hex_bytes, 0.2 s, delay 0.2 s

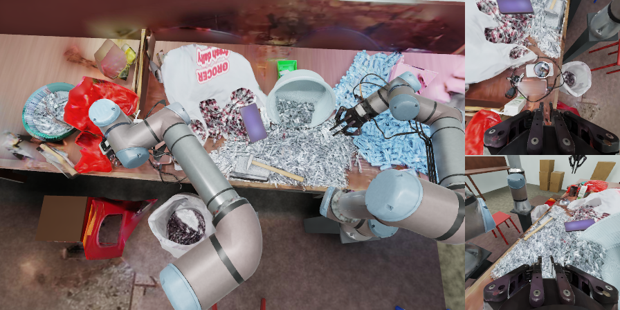R 410 1044 390, -58 76 -28, -44 0 90, 20. L -341 976 302, 0 100 0, 3 0 -100, 14. Camera 1208, 0 96 27, 100 0 0

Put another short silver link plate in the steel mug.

800800800800800800C5E8007F480A800800800D68
